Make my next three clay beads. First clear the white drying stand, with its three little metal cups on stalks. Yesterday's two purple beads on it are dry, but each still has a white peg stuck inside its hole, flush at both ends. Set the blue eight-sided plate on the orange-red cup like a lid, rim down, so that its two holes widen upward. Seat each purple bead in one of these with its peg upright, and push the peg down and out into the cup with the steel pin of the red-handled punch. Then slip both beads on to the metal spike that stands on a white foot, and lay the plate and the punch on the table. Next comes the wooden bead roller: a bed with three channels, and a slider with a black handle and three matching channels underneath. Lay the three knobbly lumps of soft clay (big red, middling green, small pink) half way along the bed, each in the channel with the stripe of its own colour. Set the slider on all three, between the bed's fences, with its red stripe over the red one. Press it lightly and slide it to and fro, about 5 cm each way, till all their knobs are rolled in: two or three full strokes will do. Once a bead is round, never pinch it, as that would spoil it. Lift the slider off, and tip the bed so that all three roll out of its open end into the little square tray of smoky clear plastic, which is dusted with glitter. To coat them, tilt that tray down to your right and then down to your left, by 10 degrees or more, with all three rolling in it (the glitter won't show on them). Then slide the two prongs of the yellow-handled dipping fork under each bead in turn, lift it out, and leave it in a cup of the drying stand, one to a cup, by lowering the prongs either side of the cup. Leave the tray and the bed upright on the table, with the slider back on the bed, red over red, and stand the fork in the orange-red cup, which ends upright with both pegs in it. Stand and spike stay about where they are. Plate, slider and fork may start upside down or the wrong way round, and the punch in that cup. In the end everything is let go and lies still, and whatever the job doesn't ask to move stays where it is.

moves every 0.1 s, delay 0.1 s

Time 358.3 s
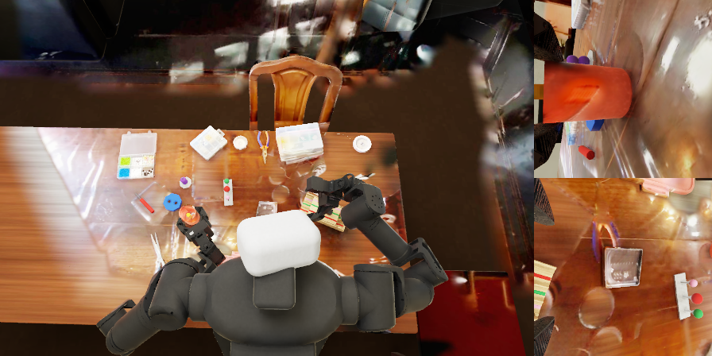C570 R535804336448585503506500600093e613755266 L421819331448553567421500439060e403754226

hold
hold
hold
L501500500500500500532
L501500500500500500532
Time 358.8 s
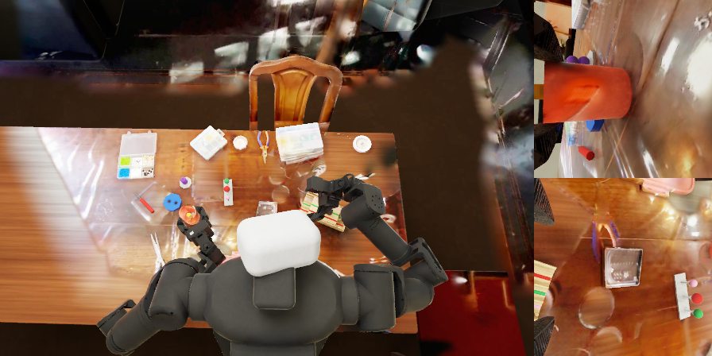C570 R535804336448585503506500600093e613755266 L421819332448553567421500439065e403755226

L501500499500500500527
L500501499500500500512
hold
hold
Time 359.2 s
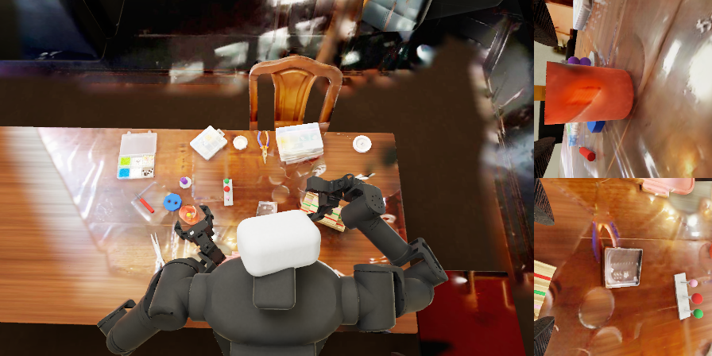C570 R535804336448585503506500600093e613755266 L421819332448552568421501439093e403754225

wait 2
L506496492
L511490486
L515486482
L516484481
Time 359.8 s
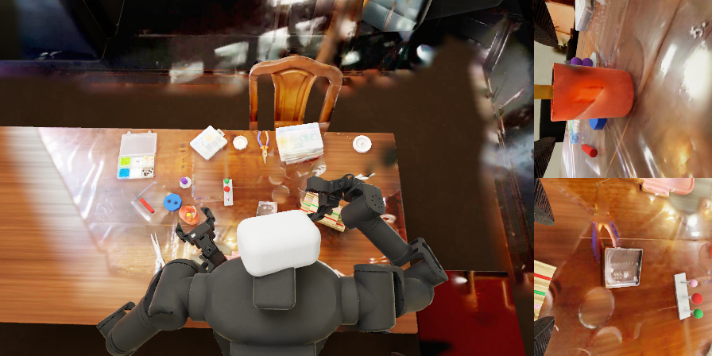C570 R535804336448585503506500600093e613755266 L424815327448552568421501439093e403753223

L516483480
L516483480
L510490488
L504497496
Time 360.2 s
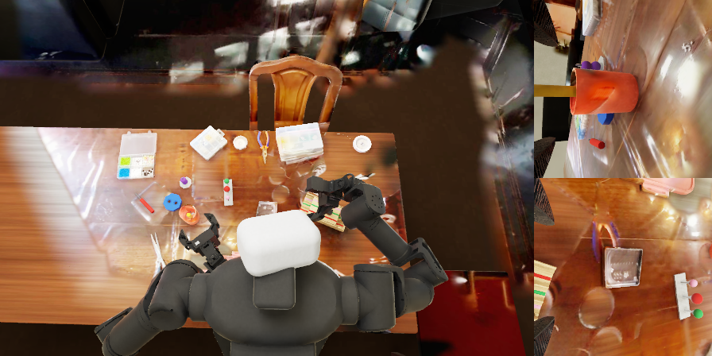C570 R535804336448585503506500600093e613755266 L430809320448553568421501439093e403752220

hold
hold
hold
hold
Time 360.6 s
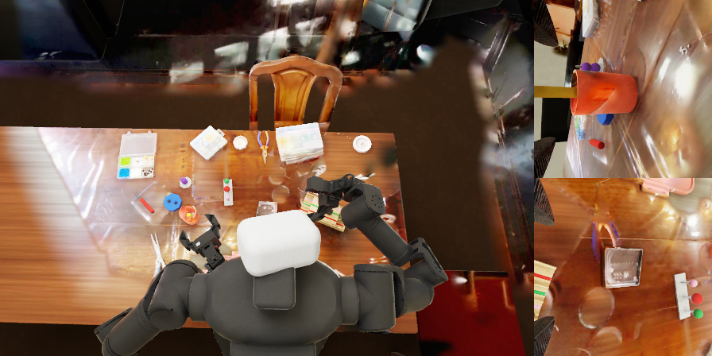C570 R535804336448585503506500600093e613755266 L430809321448553568421501439093e403751220

hold
hold
hold
hold
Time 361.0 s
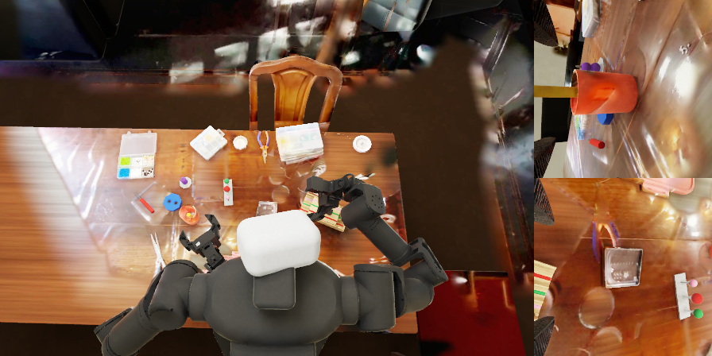C570 R535804336448585503506500600093e613755266 L430809320448553568421501439093e403751220

hold
hold
hold
hold
